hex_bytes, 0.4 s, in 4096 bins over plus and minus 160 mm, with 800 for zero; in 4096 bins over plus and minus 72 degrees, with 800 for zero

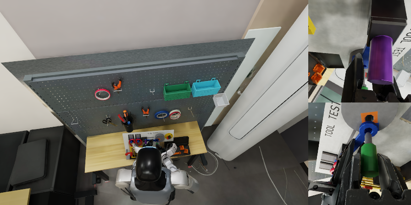R 28 1133 401, -38 47 79, 41 86 -31, 20. L -10 1148 442, 43 39 81, 10 -92 38, 14. Camera 1328, 0 82 57, 100 0 0

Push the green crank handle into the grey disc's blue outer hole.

8207FF845800800800F0A7F08027FF7FC7F8802FFF
